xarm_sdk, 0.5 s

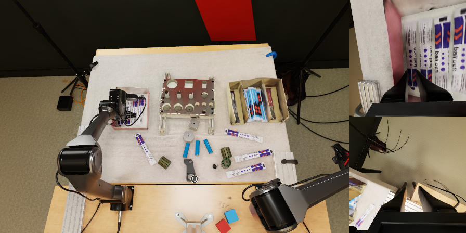R 90 -506 163, 13 -29 -95, -92 -40 0, 28. L 352 333 24, 23 26 -94, -2 -96 -27, 17. Camera -38 -1 955, 38 8 -92, 0 -100 -8
right.set_servo_cartesian([90.5, -506.3, 162.9, -180.0, -18.5, -66.7])
right.set_gripper_position(239)
left.set_servo_cartesian([351.7, 333.3, 24.4, -163.9, -12.5, -4.6])
left.set_gripper_position(148)

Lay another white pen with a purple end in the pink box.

right.set_servo_cartesian([90.4, -506.5, 162.9, -180.0, -18.5, -66.7])
right.set_gripper_position(246)
left.set_servo_cartesian([337.5, 278.2, 100.5, -165.2, -12.8, -9.8])
left.set_gripper_position(138)
